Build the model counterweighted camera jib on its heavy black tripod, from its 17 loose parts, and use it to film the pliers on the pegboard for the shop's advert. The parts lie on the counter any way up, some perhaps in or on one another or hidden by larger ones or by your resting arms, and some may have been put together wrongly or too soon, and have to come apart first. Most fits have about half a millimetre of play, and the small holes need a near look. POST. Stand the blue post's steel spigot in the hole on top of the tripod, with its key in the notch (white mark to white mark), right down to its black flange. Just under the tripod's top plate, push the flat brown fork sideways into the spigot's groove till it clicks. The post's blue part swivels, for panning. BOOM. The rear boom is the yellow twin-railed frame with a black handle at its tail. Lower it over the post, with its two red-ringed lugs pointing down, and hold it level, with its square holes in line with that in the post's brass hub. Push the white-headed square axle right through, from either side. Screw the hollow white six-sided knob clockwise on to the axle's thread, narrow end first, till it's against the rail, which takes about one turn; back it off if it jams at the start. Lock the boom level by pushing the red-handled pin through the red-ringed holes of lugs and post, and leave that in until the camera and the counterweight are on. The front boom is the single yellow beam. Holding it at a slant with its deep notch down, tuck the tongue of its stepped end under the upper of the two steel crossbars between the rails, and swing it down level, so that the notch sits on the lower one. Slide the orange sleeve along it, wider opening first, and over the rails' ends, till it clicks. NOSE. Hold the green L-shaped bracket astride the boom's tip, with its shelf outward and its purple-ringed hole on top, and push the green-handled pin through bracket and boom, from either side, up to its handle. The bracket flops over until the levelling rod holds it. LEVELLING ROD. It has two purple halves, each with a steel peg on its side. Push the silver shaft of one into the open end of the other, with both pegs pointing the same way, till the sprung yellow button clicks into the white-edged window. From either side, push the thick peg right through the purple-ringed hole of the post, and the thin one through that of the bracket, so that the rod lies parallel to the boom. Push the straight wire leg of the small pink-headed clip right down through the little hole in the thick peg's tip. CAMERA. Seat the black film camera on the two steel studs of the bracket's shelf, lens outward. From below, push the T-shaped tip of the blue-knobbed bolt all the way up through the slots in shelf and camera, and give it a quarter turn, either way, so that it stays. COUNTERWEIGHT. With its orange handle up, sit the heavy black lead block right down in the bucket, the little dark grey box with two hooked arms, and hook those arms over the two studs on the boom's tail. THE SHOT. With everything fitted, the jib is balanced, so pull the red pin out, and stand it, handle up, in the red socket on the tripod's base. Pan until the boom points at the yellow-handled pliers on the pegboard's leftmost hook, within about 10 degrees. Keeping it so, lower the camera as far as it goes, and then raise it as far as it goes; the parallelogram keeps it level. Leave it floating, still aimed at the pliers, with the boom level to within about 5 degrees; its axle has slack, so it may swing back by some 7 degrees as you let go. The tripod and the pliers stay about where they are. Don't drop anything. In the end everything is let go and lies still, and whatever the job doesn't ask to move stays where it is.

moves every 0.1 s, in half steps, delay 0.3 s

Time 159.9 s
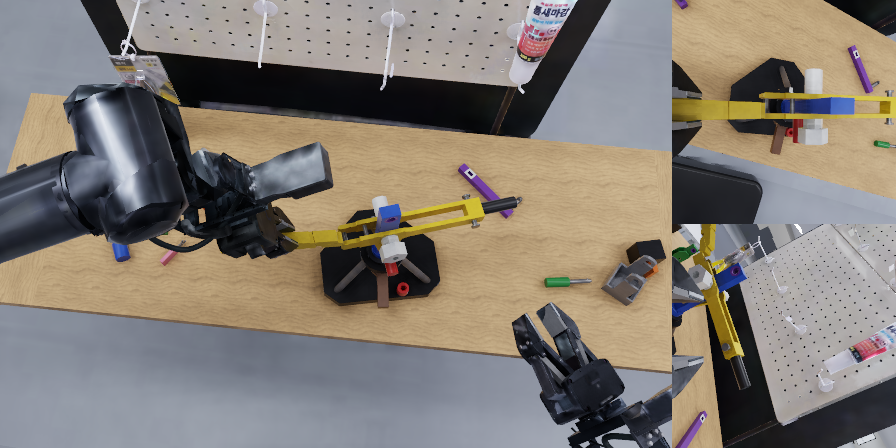C569 R560706302455502589580544540042e624654207 L482702324537593507521499402016e398647289

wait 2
L500502502
L504502504
L508504503e504470504
L512504501e504464504
L505502506
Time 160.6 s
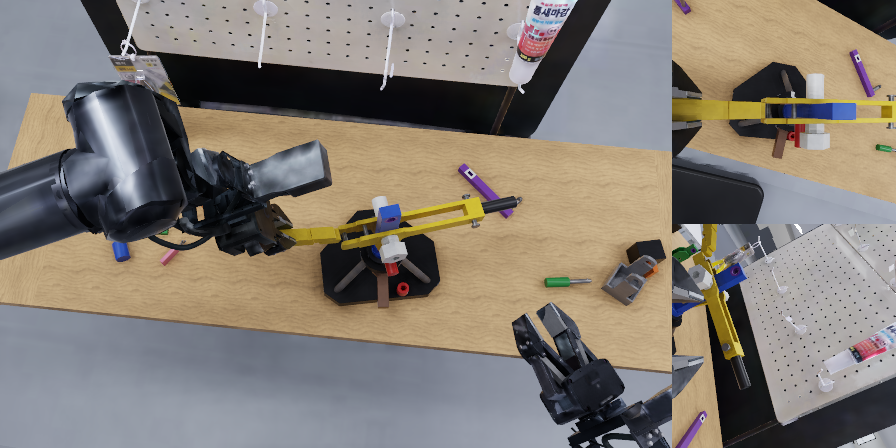C569 R560706302455502589580544540042e624654207 L482702325536593508522500402016e398645289

L509502505
L514504502
L510502501e509484505
L506502499e504484502
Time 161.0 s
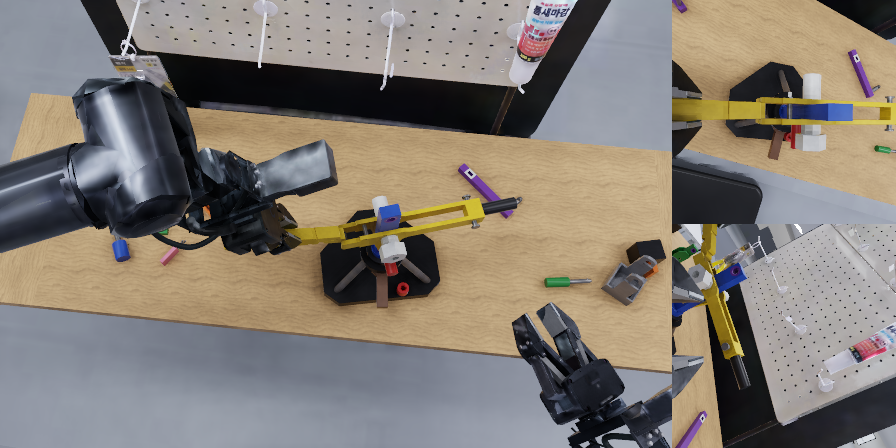C569 R560706302455502589580544540042e624654207 L484703326536593508522500402016e399641290

hold
hold
hold
hold
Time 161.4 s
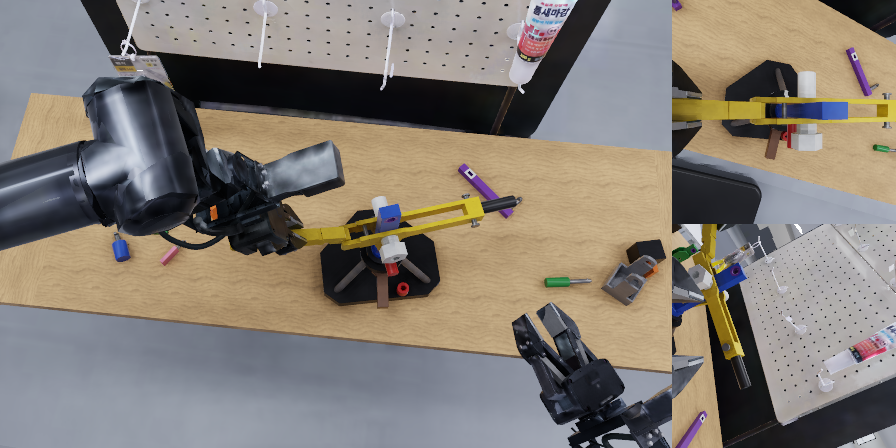C569 R560706302455502589580544540042e624654207 L485703326536593508522500402016e400640290

L508504503
L517508504
L520510502
L518508500e515486506
L514508501e513482505
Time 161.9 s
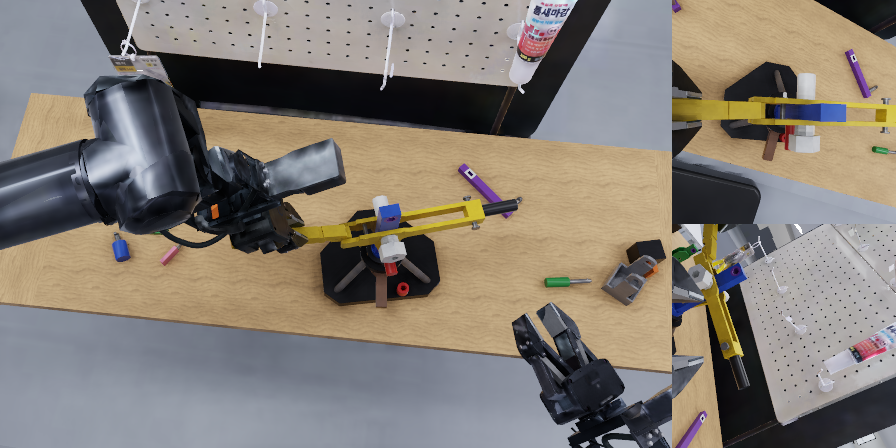C569 R560706302455502589580544540042e624654207 L486703326536593508522500402016e400639291

L509504505
L512504503
L514506502
L510504501
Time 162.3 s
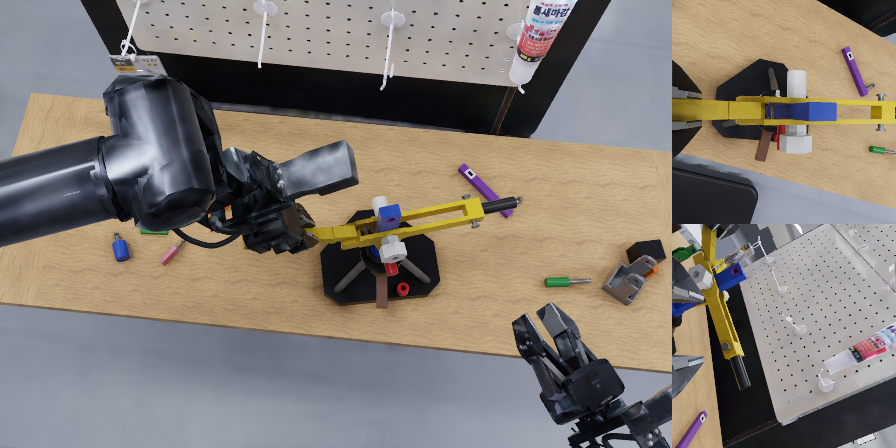C569 R560706302455502589580544540042e624654207 L489705327536593508522500402017e403638292

L504504500
hold
hold
L498508500501502490490
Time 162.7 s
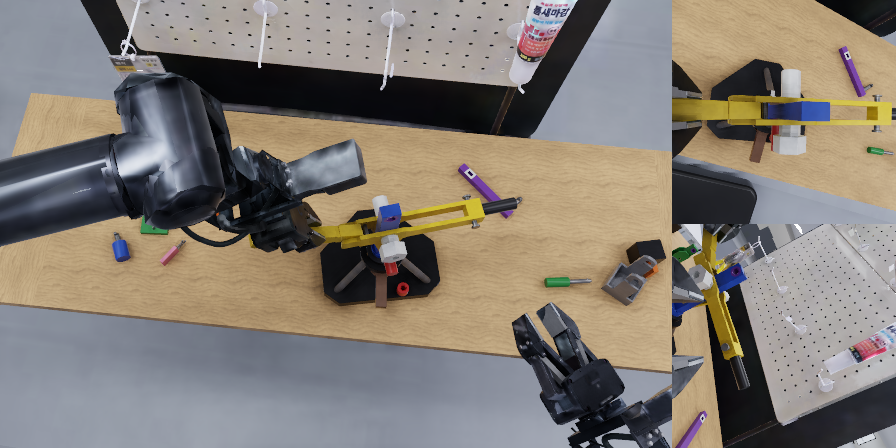C569 R560706302455502589580544540042e624654207 L491705327536593508522500402017e405638293

L496514500504502477490
L488520497503500476490
L487520495503502476490
L491514495501502486490
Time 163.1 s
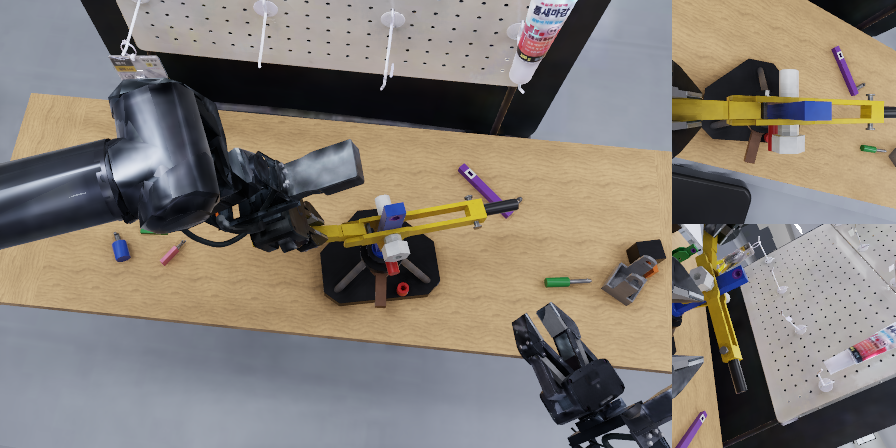C569 R560706302455502589580544540042e624654207 L492706328542590509521500402017e402640291

L492512497501498488490
L500512498504500483490
L494514497502500484490
L495512494501500486490
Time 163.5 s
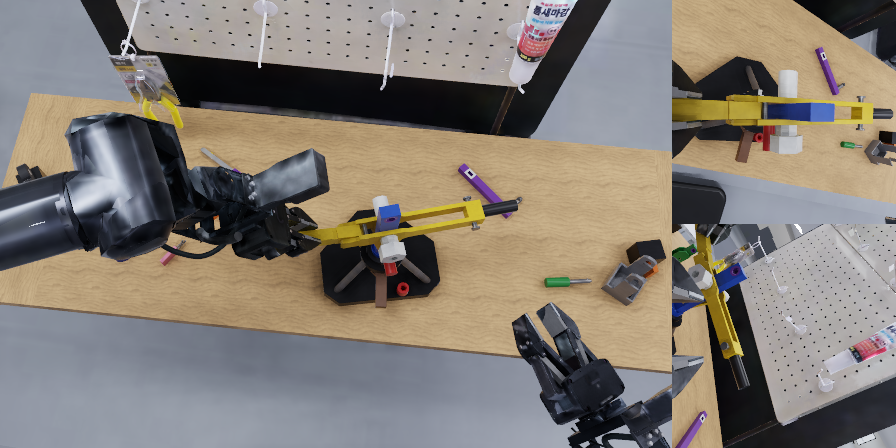C569 R560706302455502589580544540042e624654207 L490709328553584510520499402017e393644286

L496510496502500486490
L500510496503500488490
L500508498501500490490
L500504498499500494490
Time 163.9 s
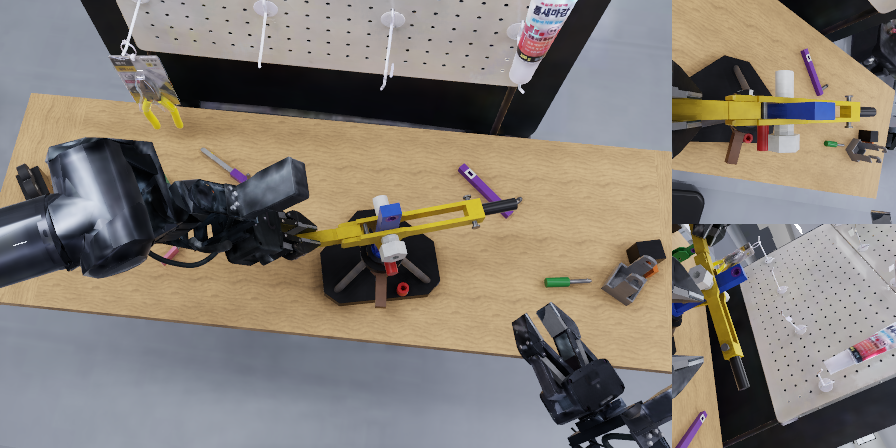C569 R560706302455502589580544540042e624654207 L490711328562577512520500402017e387648281

hold
hold
hold
L500500498500500500514
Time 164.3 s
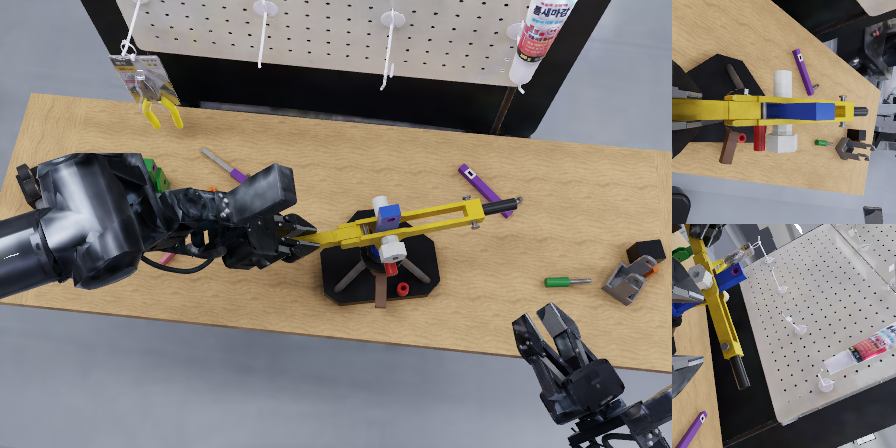C569 R560706302455502589580544540042e624654207 L490713327568572513520500402017e384651279

L500500498500500500512
L500500500500500500510
hold
hold
hold
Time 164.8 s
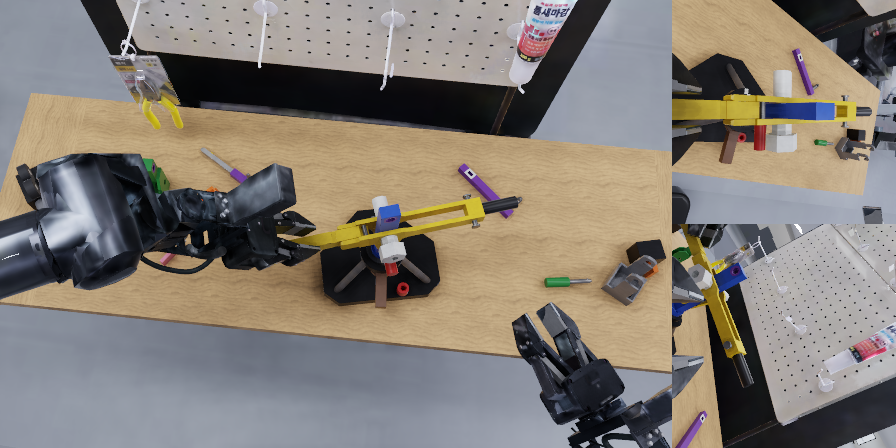C569 R560706302455502589580544540042e624654207 L490713327568572513520499402026e384651278

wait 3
L492490497
L483482496
L470468497
L461462496
L450474519500490504508
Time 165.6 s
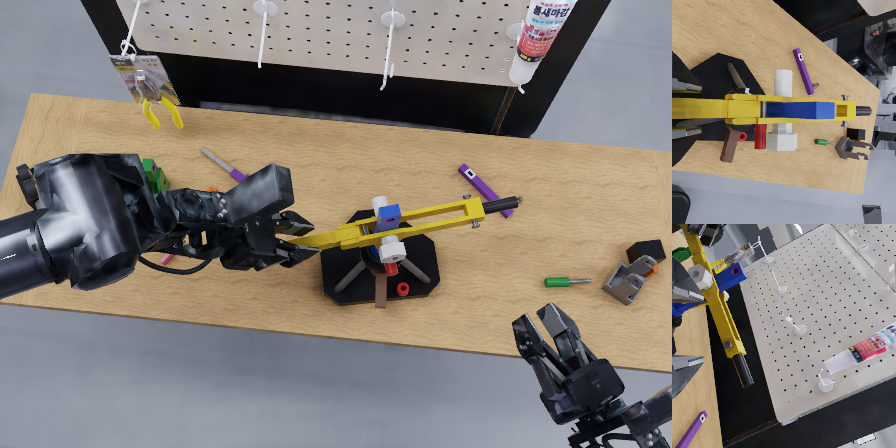C569 R560706302455502589580544540042e624654207 L489712327568572513520499402027e383650278

L444490540501482506508
L448496542501482506506
L452506541499482506511
L451516547499480506510
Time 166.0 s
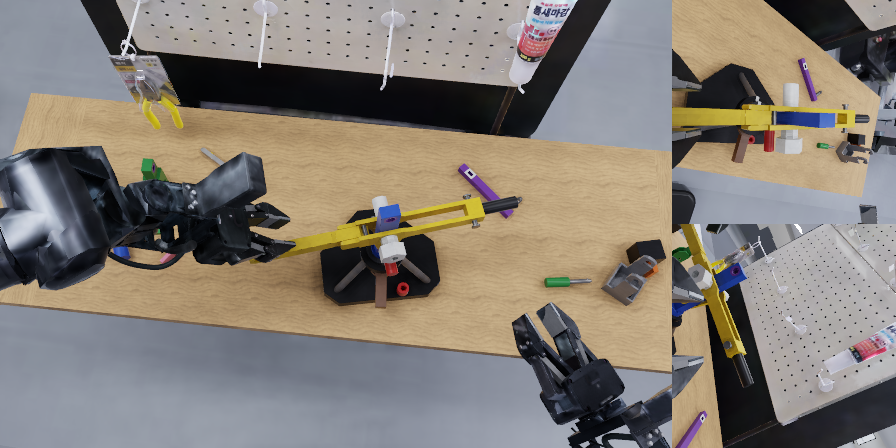C569 R560706302455502589580544540042e624654207 L480707329566573516524499403031e379647274

L447522550499480508507
L467518528497488506500
L472528521496490504500
L465542526497486506500
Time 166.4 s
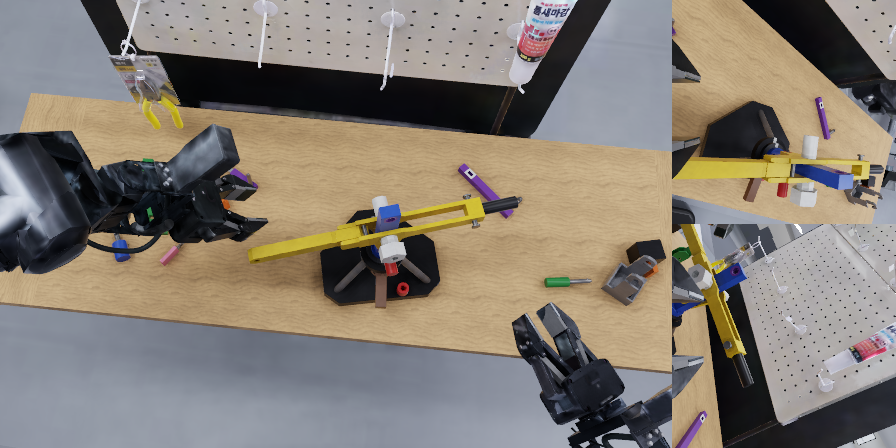C569 R560706302455502589580544540042e624654207 L470708338560576524537500407043e378646272

L455554531497482508500
L476534517496490504500e504520502
L479536512496492504500e504522502
L472550517496490504500
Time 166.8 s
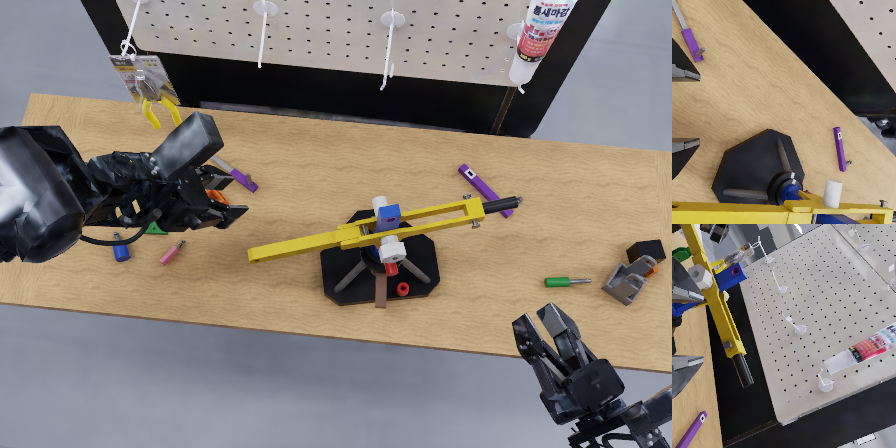C569 R560706302455502589580544540042e624654207 L462714345554579529547500411044e378648273

L462564518495486507500
L477540510496492504500
L483540508496494502500
L474552517496490504500
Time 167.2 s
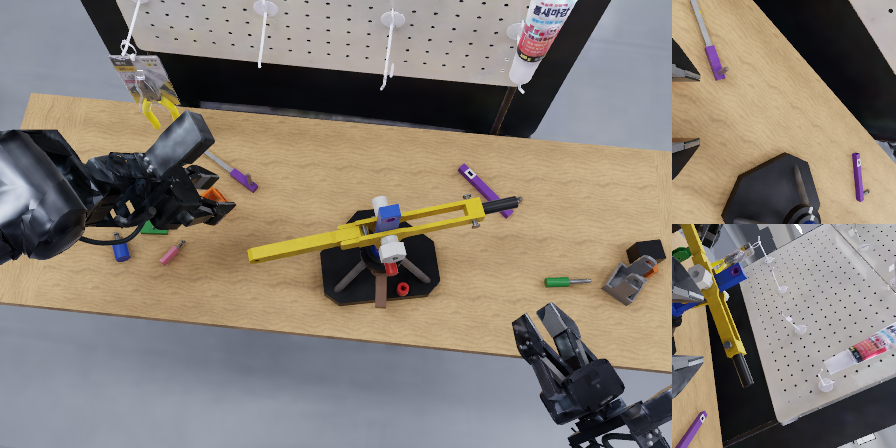C569 R560706302455502589580544540042e624654207 L456723349549581531553500416044e379651273

L467564514495488507500
L481542508496492504500
L485534506498494504500
L485532510498494504500
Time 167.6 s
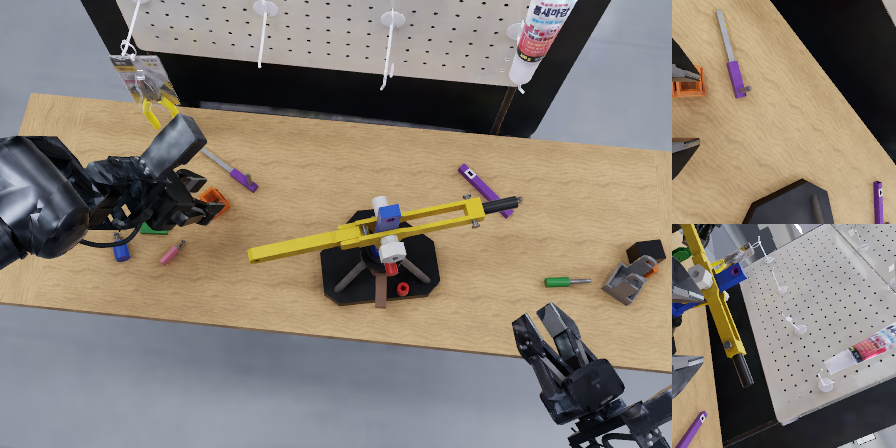C569 R560706302455502589580544540042e624654207 L451732352544584533559500420044e381654274

L485534506496496502500
L488526505498496502500
L490522503
L494518503498498502500
